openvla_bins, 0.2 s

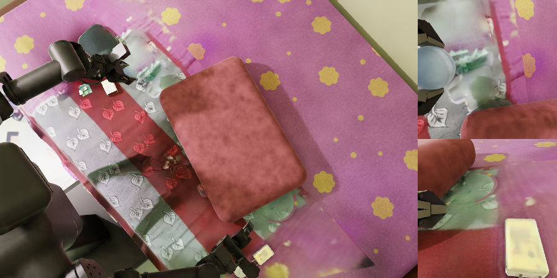R 159 342 1267, 52 -33 79, -56 57 60, 0. L -325 -269 1326, 44 -5 90, 48 86 -18, 58. Camera 1368, 0 -20 -98

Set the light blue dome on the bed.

128 128 128 128 128 128 0 117 110 149 128 127 119 111
